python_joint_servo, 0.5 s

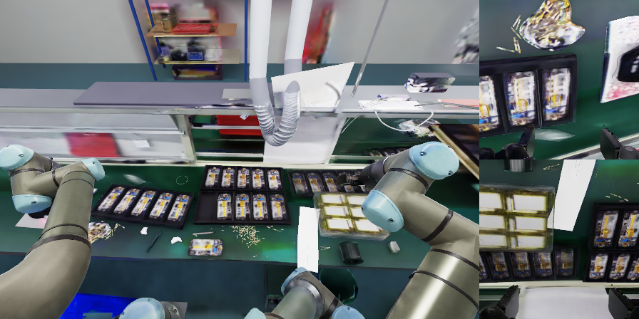R joints 45 -127 111 -95 -69 -41, 376 -358 419, 47 3 -88, -2 100 3, 87. L joints 122 -89 104 -127 -94 43, 429 708 293, 35 15 -92, 16 96 21, 66. Camera -62 -2 990, 69 4 -72, 4 -100 -1
right.servo_j([0.787, -2.211, 1.938, -1.650, -1.212, -0.715])
right.gripper.move(0.087)
left.servo_j([2.128, -1.560, 1.808, -2.211, -1.646, 0.757])
left.gripper.move(0.066)

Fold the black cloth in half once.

right.gripper.move(0.088)
left.servo_j([2.275, -1.220, 1.609, -2.339, -1.610, 0.996])
left.gripper.move(0.043)
